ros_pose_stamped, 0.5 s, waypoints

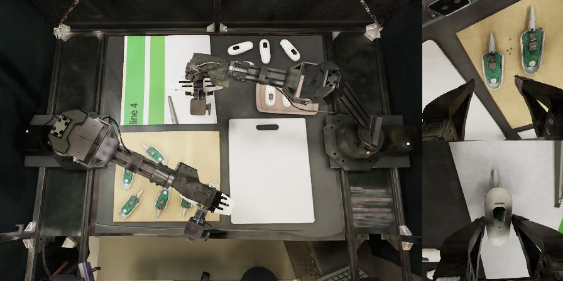R 161 56 54, -1 1 -100, -1 100 1, 36. L -192 23 66, 0 0 -100, 34 94 0, 56. Camera -218 16 986, 22 0 -98, 0 -100 0
right_pose: {position: {x: 0.1609, y: 0.0564, z: 0.0537}, orientation: {x: 0.003, y: -1.000, z: -0.006, w: 0.005}}
right_gripper: {position: 0.0364}
left_pose: {position: {x: -0.1920, y: 0.0232, z: 0.0658}, orientation: {x: 0.175, y: 0.985, z: -0.001, w: 0.001}}
left_gripper: {position: 0.0560}

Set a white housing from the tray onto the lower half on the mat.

right_pose: {position: {x: 0.1589, y: 0.0544, z: 0.0317}, orientation: {x: 0.002, y: -1.000, z: -0.004, w: 0.005}}
right_gripper: {position: 0.0308}
left_pose: {position: {x: -0.1918, y: 0.0236, z: 0.0654}, orientation: {x: 0.175, y: 0.985, z: -0.001, w: 0.000}}
left_gripper: {position: 0.0563}
